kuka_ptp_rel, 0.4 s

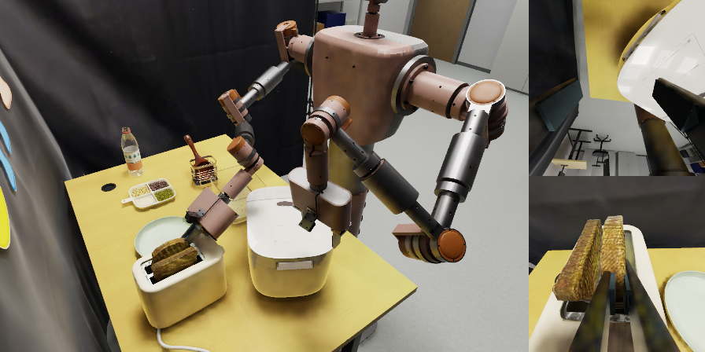R joints 163 -108 -158 -48 9 67 68, 682 66 186, 85 7 -53, 4 -100 -7, 6. L joints -143 -71 133 -106 -73 130 -80, 421 308 285, -21 -4 -98, 17 -99 0, 78. Camera 857 722 847, -46 -69 -56, -83 55 0

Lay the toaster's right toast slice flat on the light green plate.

R: PTP_REL {A1 0.06, A2 0.44, A3 4.06, A4 -2.45, A5 -1.37, A6 2.56, A7 -3.33}
R: GRIP(3.9)
